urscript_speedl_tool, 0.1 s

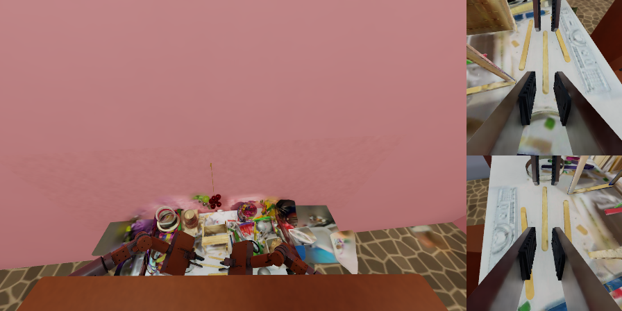R -41 848 208, -70 71 9, 12 0 99, 18. L -147 846 224, 70 71 -9, -12 0 -99, 20. Base. Camera 871, 0 66 75, 100 -1 0

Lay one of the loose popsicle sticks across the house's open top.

speedl(in_tool([-0.003, 0.006, 0.013, 0.00, 0.00, 0.00]), a=5) # right
rq_move(203) # right
speedl(in_tool([-0.003, 0.000, 0.016, 0.00, 0.00, 0.00]), a=5) # left
rq_move(202) # left
set_base([0.000, 0.000, 0.00])
